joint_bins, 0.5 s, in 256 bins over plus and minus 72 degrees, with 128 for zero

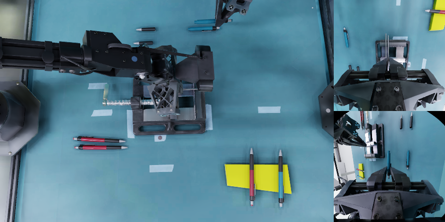R joints -48 20 5 35 77 -54, 219 -108 124, -47 34 -81, 86 0 -51, 8. L joints 7 16 11 -1 42 5, 50 -3 91, 3 -33 -94, -100 -2 -3, 0. Camera -156 1 782, 22 3 -98, -1 -100 -4

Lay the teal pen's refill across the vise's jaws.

128 128 128 128 128 128 0 127 130 127 125 127 128 0
